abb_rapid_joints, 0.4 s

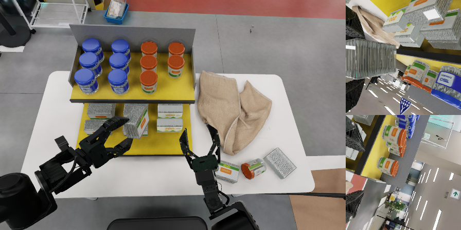R joints 27 -18 18 -129 14 5 -16, 433 -129 212, 99 15 2, 14 -94 32, 71. L joints -23 79 -56 -136 172 -9 -8, 416 87 234, 66 -71 -25, 46 12 88, 69. Camera 149 -2 866, 44 -6 -89, -2 -100 6
T_ROB_R: MoveAbsJ [27.0,-18.2,18.3,-128.5,13.7,5.5,-15.7], vmax, fine, tool0;
T_ROB_R: g_MoveTo 70.7;
T_ROB_L: MoveAbsJ [-23.0,78.9,-56.0,-136.2,171.8,-9.3,-7.5], vmax, fine, tool0;
T_ROB_L: g_MoveTo 68.6;

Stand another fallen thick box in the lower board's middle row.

T_ROB_R: MoveAbsJ [22.5,-16.4,27.7,-109.1,17.0,-17.9,-31.8], vmax, fine, tool0;
T_ROB_R: g_MoveTo 70.5;
T_ROB_L: MoveAbsJ [-27.3,59.5,-50.9,-142.2,167.9,-35.0,20.3], vmax, fine, tool0;
T_ROB_L: g_MoveTo 27.5;
